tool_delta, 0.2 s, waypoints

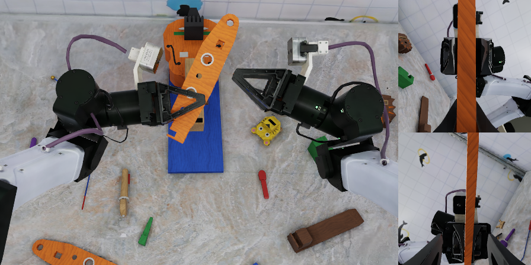R 81 572 404, -92 -16 36, 3 88 48, 40. L 12 596 373, 99 -8 9, -3 -89 -45, 9. Camera 841, 2 88 47, 100 -2 0

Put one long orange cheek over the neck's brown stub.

R500502500500500501499 L501501501500500501491
